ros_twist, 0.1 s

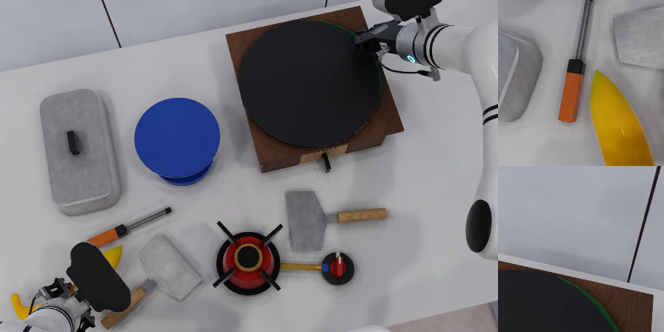R 582 -288 134, 61 20 -76, 31 -95 0, 0. L 290 255 58, 31 5 -95, -86 -41 -30, 39. Camera 109 27 1024, 32 -8 -94, -25 -97 0

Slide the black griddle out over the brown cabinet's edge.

right_twist: {linear: {x: -0.003, y: 0.005, z: 0.000}, angular: {x: 0.00, y: 0.00, z: 0.00}}
right_gripper: {position: 0.000}
left_twist: {linear: {x: -0.008, y: 0.029, z: -0.042}, angular: {x: 0.00, y: -0.04, z: 0.15}}
left_gripper: {position: 0.000}
